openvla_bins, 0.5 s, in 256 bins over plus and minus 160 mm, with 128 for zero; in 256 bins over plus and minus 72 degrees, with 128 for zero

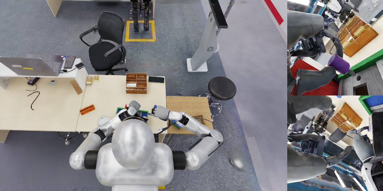R 87 149 1222, -15 4 99, -94 -32 -13, 85, tips 53 95 121, 46 197 108, 15 109 55, -1 115 59, -24 114 57. L -71 119 1352, -36 22 90, -53 75 -40, 23, tips 40 -122 88, 43 -143 127, 17 -105 64, 1 -110 63, -23 -110 63. Camera 1402, 0 -48 -88

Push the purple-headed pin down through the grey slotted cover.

128 128 128 128 128 128 242 128 128 128 128 128 128 128 128 128 128 128 128 128 128 128 126 133 137 129 127 127 0 128 128 128 128 128 128 128 128 128 128 128 128 128 128 128
